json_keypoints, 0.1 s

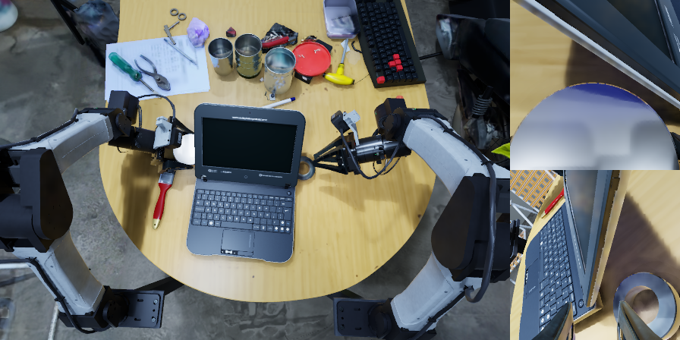R 363 -159 98, -10 90 -43, 71 -24 -67, 31. L 397 175 37, 1 -84 -54, -100 -2 1, 92. Camera 156 -11 723, 27 1 -96, 4 -100 0
{"right": {"points": [374.1, -267.1, 149.6, 344.7, -153.1, 115.2, 380.4, -165.3, 81.5]}, "left": {"points": [395.4, 276.3, 101.2, 340.8, 174.3, 37.0, 452.4, 176.1, 36.2]}}

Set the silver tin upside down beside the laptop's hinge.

{"right": {"points": [373.9, -267.1, 149.6, 344.1, -152.9, 115.6, 380.7, -165.5, 81.0]}, "left": {"points": [395.5, 269.3, 94.7, 347.2, 165.6, 30.6, 452.8, 170.1, 30.9]}}
